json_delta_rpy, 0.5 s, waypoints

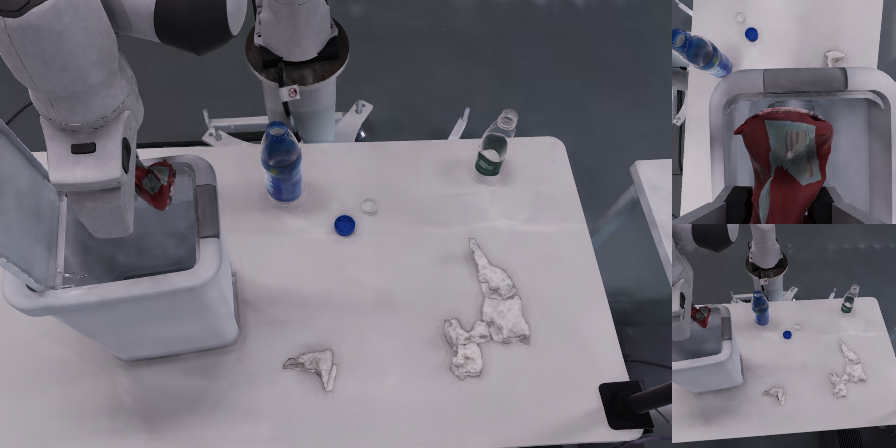R 562 -262 402, -1 -3 -100, 100 -6 -1, 31. Camera 947 -99 968, -44 10 -89, 18 98 2

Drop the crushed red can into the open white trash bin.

{"arm": {"position": {"x": 13.6, "y": -14.7, "z": 0.0}, "rotation": {"roll": 1.8, "pitch": -0.4, "yaw": 1.4}, "grip": 0.31}}
